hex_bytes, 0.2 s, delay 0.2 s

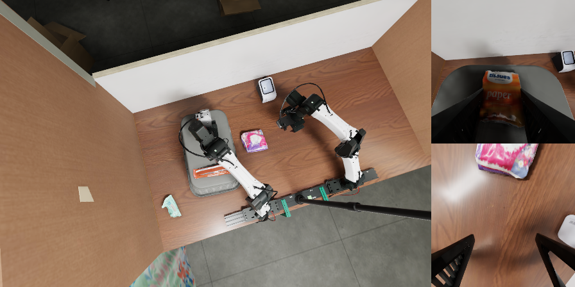R 400 1062 361, -13 99 -7, -49 0 87, 92. L -51 891 305, -14 66 74, 98 0 19, 53. Camera 1190, 0 97 22, 100 0 0

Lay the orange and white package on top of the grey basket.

8008008008008008000348008008008008008007BA
